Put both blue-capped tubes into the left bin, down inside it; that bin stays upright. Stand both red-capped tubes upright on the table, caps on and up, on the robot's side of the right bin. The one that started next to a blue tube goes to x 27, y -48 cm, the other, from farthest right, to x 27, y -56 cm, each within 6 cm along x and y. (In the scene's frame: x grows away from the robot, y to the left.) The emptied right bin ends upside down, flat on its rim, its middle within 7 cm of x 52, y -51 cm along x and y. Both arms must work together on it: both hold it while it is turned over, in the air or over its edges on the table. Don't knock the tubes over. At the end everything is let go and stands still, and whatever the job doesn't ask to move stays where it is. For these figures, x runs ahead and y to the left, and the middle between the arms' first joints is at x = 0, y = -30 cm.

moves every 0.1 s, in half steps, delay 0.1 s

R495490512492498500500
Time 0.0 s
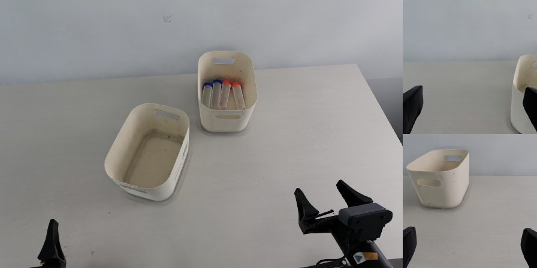C559 R561636299480527594598508519100 L418620276487511599599506512100

R491480521482496499500
R479464543474492498491
R472450558472490498491
R466452572470490498490
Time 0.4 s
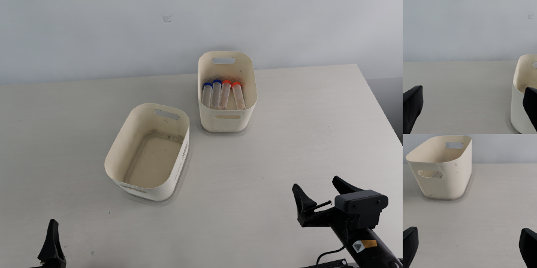C559 R559634303478542588598510520092 L418620276487511599599506512100

R461460578472488496494
R457472578472490498492
R457482578472492496494
R457490576472494496492
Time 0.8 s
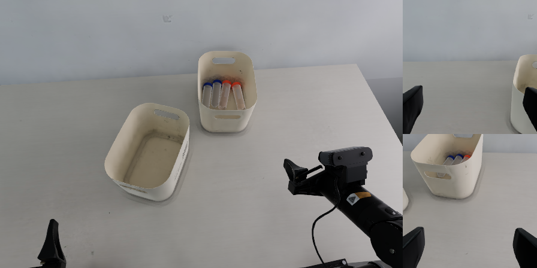C559 R552628316474556579596513523082 L418620276487511599599506512100

R455494575472494494495
R455500575474496492493
R453502573474498492495
R455504573476502493492
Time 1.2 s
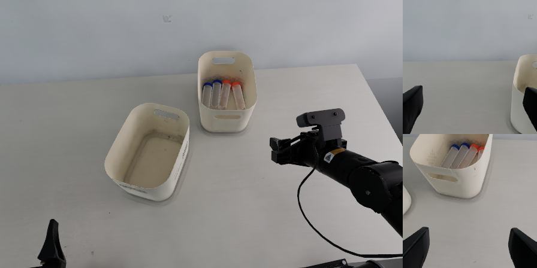C559 R544628328474569568596513524074 L418620276487511599599506512100

R457504574479502491494
R459504576481504491492
R459506576481506489495
R459506576483508489493
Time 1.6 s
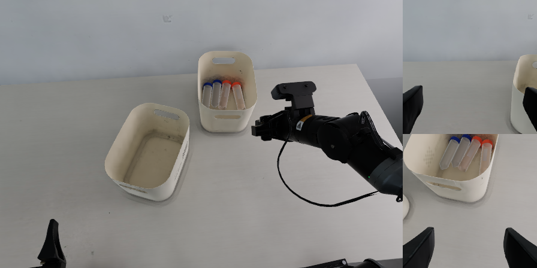C559 R537629341478577560597511521065 L418620276487511599599506512100

R461506576485510489495
R461506576487510489492
R461506576489512489494
R463506576491514489492
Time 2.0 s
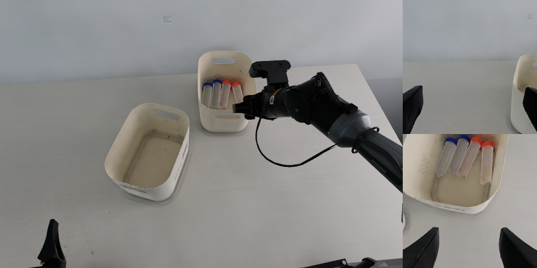C559 R530630353486583554599507515056 L418620276487511599599506512100

R463504576495516488495
R477502551496512492500
R479502545498512492494
R479502543500510494494
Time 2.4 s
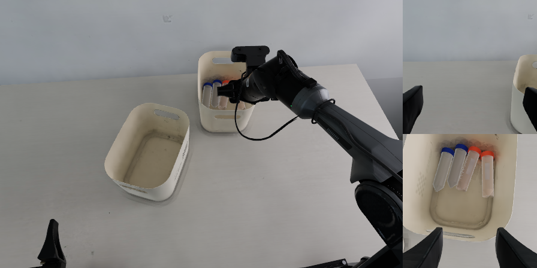C559 R524632363493585552600503509049 L418620276487511599599506512100

R479500547500512494500
R488500531500508494500
R490500525500508494495
R491500523502506496495
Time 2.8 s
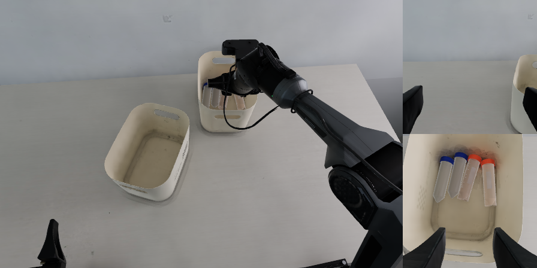C559 R520633369498585552600500504044 L418620276487511599599506512100

R491500523502506496500
R491500521502506496500
R493498520502506496500
R493498518502506496500
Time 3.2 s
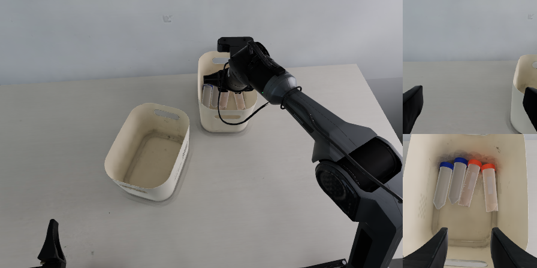C559 R518633373500585553600499501042 L418620276487511599599506512100

R495498518502506496500
R495498516
R497498512
R500498506
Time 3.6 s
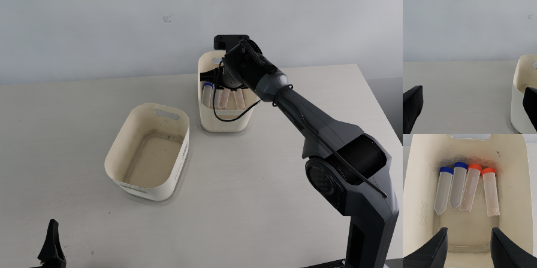C559 R517634375502585553600498499042 L418620276487511599599506512100

R502496504
R502496502
R504496502
R504496502
R502496502
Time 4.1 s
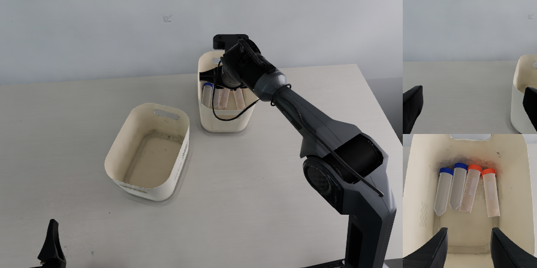C559 R517633375502584554600498499042 L418620276487511599599506512100

hold
hold
hold
hold
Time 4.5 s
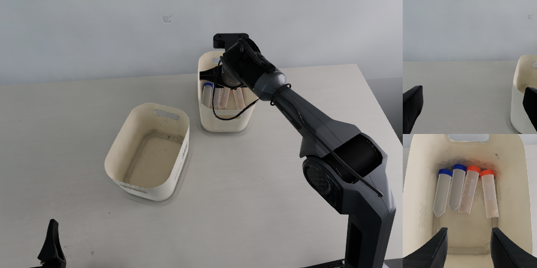C559 R517633375503584554600497499042 L418620276487511599599506512100

R514504499498500502500
R528506498496500504500
R552510495492500506500
R568508494490500507500
R574504494489498509505
R574504494491498511505
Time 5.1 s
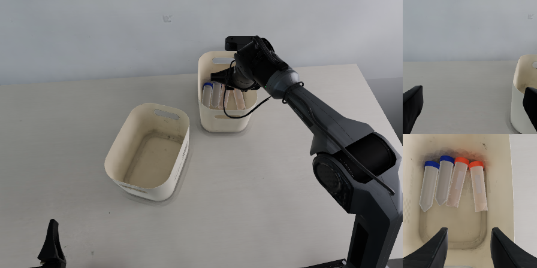C559 R527636374503588548600499497043 L418620276487511599599506512100

R566514500491496511500
R562522506493498512500
R537534514496498508500
R515540521500498506500
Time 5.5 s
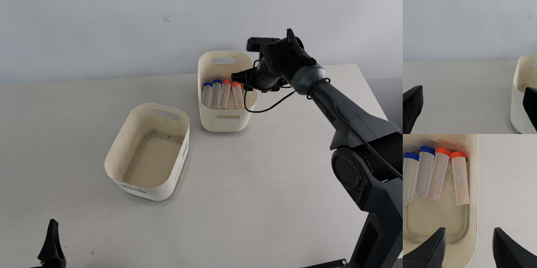C559 R538639374499590543600503497046 L418620276487511599599506512100

R499540524
R495532516
R497530514500498504485
R499526514500498504485
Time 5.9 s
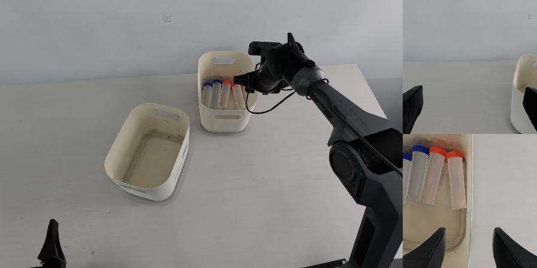C559 R538644377498590543600503498040 L418620276487511599599506512100

R499524514502500504491
R499520514
R499518514
R499518512
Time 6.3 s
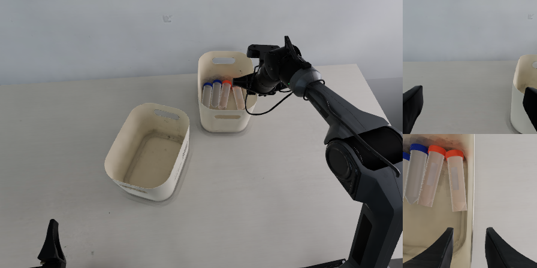C559 R538647379497590543600504498031 L418620276487511599599506512100

R501520512
R501516510
R502510508502500502481
R502506506502500504481
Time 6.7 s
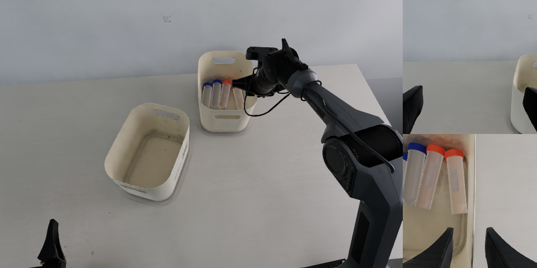C559 R538650380497590542600504498023 L418620276487511599599506512100

R502504506502500504478
R502502506502500502487
R500502504
R500504502
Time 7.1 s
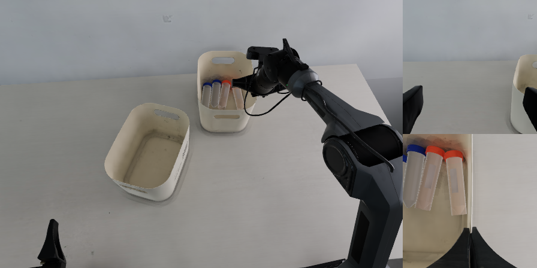C559 R538650380497590543600505498002 L418620276487511599599506512100

R500504502
hold
R500504500
hold
hold
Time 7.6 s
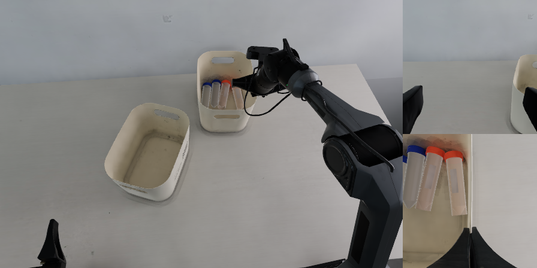C559 R538650380496590543600505498002 L418620276487511599599506512100

hold
hold
R507502490498498500499
R513502481498496500499
R522502463498492500499
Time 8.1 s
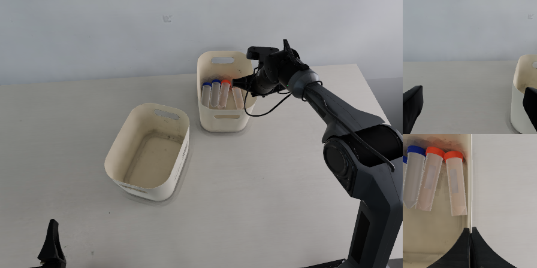C559 R538650380495589544600506498002 L418620276487512599599506512100

R533502448498488498499
R540502438496486498499
R538502440496486498499
R527500456496488498499
